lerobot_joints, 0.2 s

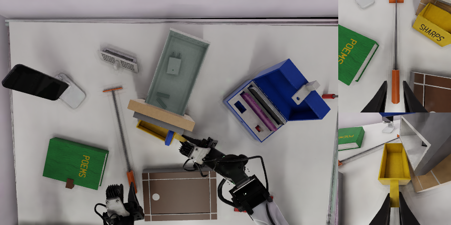R joints 35 127 66 26 -23 -15, 399 -30 31, 38 76 -52, 89 -46 -2, 16. L joints -60 101 58 -34 -35 -67, 254 154 66, 59 12 -80, 19 -98 -1, 31. Camera 537 8 599, -8 2 -100, 0 -100 -2
{"right_j1.pos": 35.4, "right_j2.pos": 127.5, "right_j3.pos": 66.3, "right_j4.pos": 26.3, "right_j5.pos": -23.0, "right_j6.pos": -14.7, "right_grip.pos": 17, "left_j1.pos": -59.7, "left_j2.pos": 100.6, "left_j3.pos": 57.8, "left_j4.pos": -34.0, "left_j5.pos": -34.7, "left_j6.pos": -67.1, "left_grip.pos": 33}

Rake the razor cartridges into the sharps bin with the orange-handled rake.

{"right_j1.pos": 35.4, "right_j2.pos": 127.4, "right_j3.pos": 66.2, "right_j4.pos": 27.2, "right_j5.pos": -23.5, "right_j6.pos": -15.0, "right_grip.pos": 0, "left_j1.pos": -58.9, "left_j2.pos": 103.8, "left_j3.pos": 55.3, "left_j4.pos": -27.7, "left_j5.pos": -34.3, "left_j6.pos": -65.8, "left_grip.pos": 33}
